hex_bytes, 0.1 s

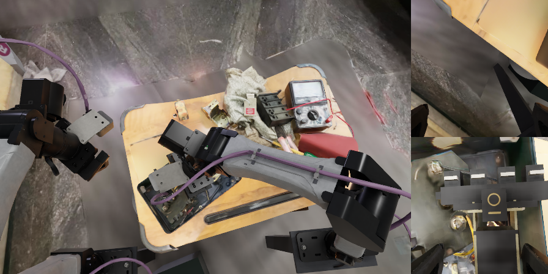R -60 718 137, -36 93 -10, -47 -8 88, 63. L -272 638 181, 10 99 12, 78 0 -62, 89. Camera 798, 0 95 33, 100 0 0

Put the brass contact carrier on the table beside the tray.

80680C8198048167F6477800800800800800800000
